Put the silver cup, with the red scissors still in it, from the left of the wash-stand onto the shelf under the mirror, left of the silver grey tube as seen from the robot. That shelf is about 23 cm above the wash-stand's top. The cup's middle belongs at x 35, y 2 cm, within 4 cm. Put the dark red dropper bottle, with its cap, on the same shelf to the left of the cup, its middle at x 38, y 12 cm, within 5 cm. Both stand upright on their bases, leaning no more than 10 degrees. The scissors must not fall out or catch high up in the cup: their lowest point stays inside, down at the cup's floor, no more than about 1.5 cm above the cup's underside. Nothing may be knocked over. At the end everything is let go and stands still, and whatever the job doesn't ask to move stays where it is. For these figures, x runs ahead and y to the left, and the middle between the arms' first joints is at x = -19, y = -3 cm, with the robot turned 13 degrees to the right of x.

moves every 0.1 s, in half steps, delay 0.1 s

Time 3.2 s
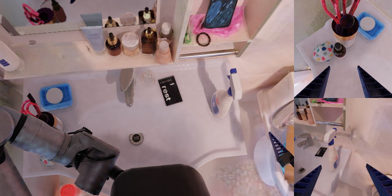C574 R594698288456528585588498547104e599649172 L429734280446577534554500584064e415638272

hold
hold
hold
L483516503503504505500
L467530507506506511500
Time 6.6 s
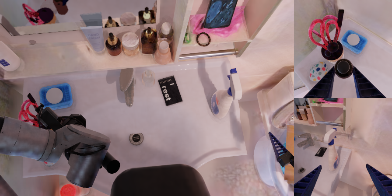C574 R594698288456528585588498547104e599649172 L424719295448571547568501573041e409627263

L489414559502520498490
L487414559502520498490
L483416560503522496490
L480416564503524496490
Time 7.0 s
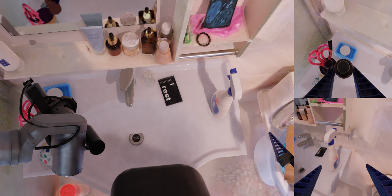C574 R594698288456528585588498547104e599649172 L421702306456571555579502561041e398620249

L473422567502524498490
L473424571505524497490
L473442567503522496490
L476456565502520498490
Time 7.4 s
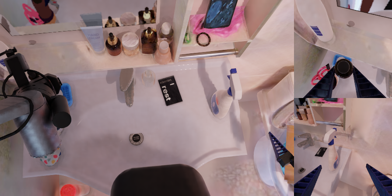C574 R594698288456528585588498547104e599649172 L416687320468571562590502544041e389621238

L477468557502518498490
L478488551503514496490
L481504544502512498490
L485510534500510500490
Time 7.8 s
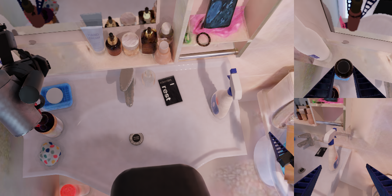C574 R594698288456528585588498547104e599649172 L412682331477571567595500532041e387623236

L486508528500508500490
L491504521500506498490
L496510512
L499514506
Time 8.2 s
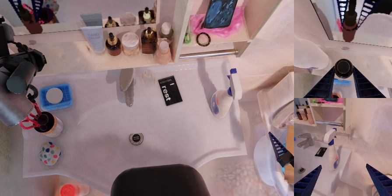C574 R594698288456528585588498547104e599649172 L409683336481571568596500527041e386624236

L499516504
L501514504
L502512502500504500490
L502512502
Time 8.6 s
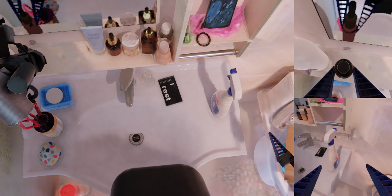C574 R594698288456528585588498547104e599649172 L409686337481571568596500527041e386625237

L502512502
L502508502
L502504502
L502504500
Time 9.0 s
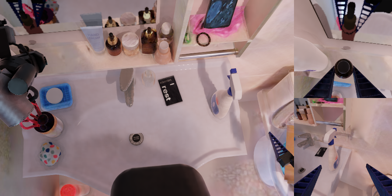C574 R594698288456528585588498547104e599649172 L409687337482571568597500526041e386625237

L502504500
hold
hold
L502504500
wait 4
L500502498500500500523
L500502498500500500523
L500498500500500500515
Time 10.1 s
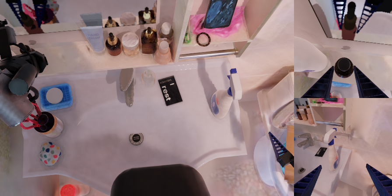C574 R594698288456528585588498547104e599649172 L409688337482571568597500526054e386625237

L500494502
L500494502
L500496502
L500496502
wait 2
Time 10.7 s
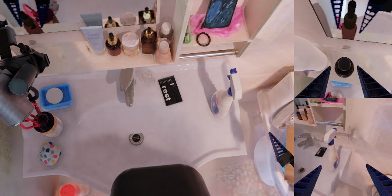C574 R594698288456528585588498547104e599649172 L409688337482571568597500526062e386625237

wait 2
L505490481
L510482461
L517492444500492500500
L520506434502484500500
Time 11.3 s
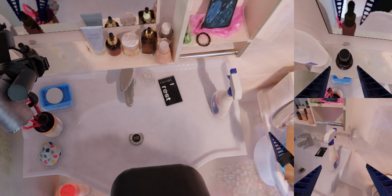C574 R594698288456528585588498547104e599649172 L410686332481571568596500527062e385625234

L518508448502488502500
L516520450502484502512
L515532446502474502512
L517532456500484502506
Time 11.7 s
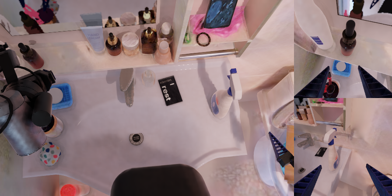C574 R594698288456528585588498547104e599649172 L413689320471569566591499541070e385624234

L514536462500482502517
L509548453500474502517
L510542461499484504509
L508542463499484504515
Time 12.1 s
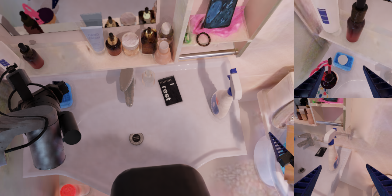C574 R594698288456528585588498547104e599649172 L416696312461568561583499555089e390622241

L509552455500476502514
L510548459499480504508
L506550460499482504500
L507558457500480502500
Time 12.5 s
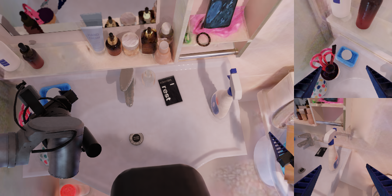C574 R594698288456528585588498547104e599649172 L418705304451567555574499568103e398623252

L507560455497482504500
L504560458497486504500
L500560460499486504500e553520547
L500554464499488504500e554518541
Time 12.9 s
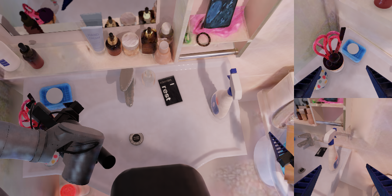C574 R594698288456528585588498547104e599649172 L419716296443566549564499577103e407628263

L500536476499494504500
L495530483
L490530488
L490528488
